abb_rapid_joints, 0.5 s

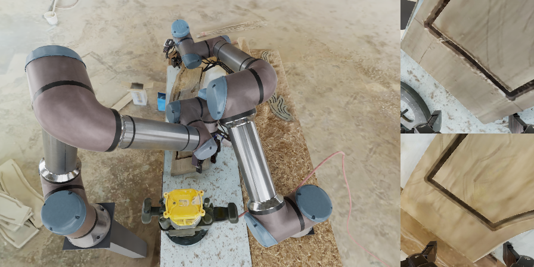R joints 110 -34 56 -131 -99 -15, 811 14 46, 36 -3 -93, -52 82 -23, 87. L joints 24 -66 110 -118 -119 -288, 198 -62 56, -55 3 -84, 61 -67 -42, 88. Camera -188 -8 990, 51 -3 -86, -5 -100 1
T_ROB_R: MoveAbsJ [110.1,-33.5,56.0,-131.0,-98.8,-14.9], vmax, fine, tool0;
T_ROB_R: g_MoveTo 87.1;
T_ROB_L: MoveAbsJ [23.5,-65.7,110.2,-118.2,-118.8,-288.4], vmax, fine, tool0;
T_ROB_L: g_MoveTo 87.6;

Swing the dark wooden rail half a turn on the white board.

T_ROB_R: MoveAbsJ [108.5,-35.3,59.5,-132.5,-98.9,-12.8], vmax, fine, tool0;
T_ROB_R: g_MoveTo 87.3;
T_ROB_L: MoveAbsJ [23.2,-68.3,113.6,-117.6,-117.7,-285.4], vmax, fine, tool0;
T_ROB_L: g_MoveTo 87.4;
